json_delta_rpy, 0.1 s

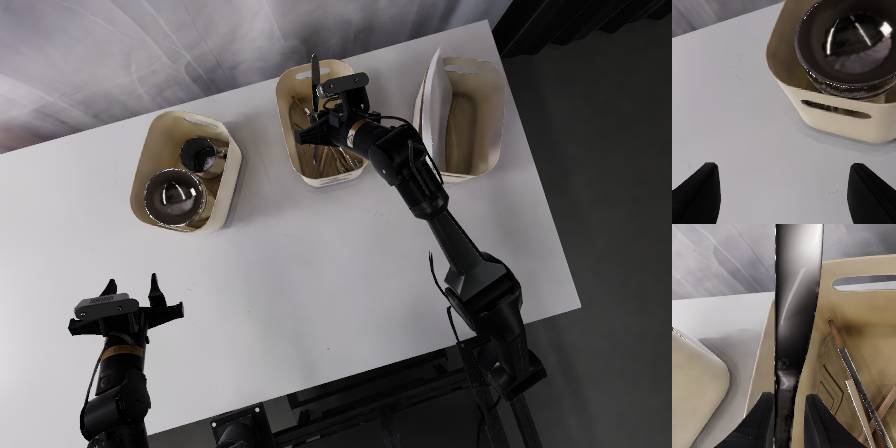R 583 -65 234, 61 37 -70, 10 -91 -40, 14. L 382 332 251, 74 7 -67, -15 -95 -27, 60. Camera 338 -24 918, 7 -2 -100, -28 -96 0

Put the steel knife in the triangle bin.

{"right": {"position": {"x": 3.2, "y": 6.6, "z": -26.5}, "rotation": {"roll": -1.0, "pitch": 0.8, "yaw": 2.1}, "grip": 0.00}}
